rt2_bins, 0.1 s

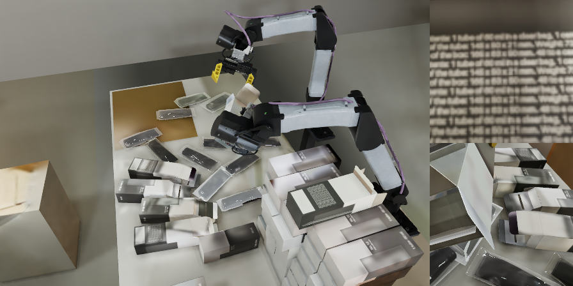R 375 -237 264, 53 77 -37, 85 -46 26, 94. L 446 -46 208, 5 -82 -57, -72 37 -59, 63. Camera 698 656 859, -21 -71 -68, -96 28 0

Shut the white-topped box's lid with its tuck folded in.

0 123 132 141 122 135 124 1 128 128 128 128 128 128 94
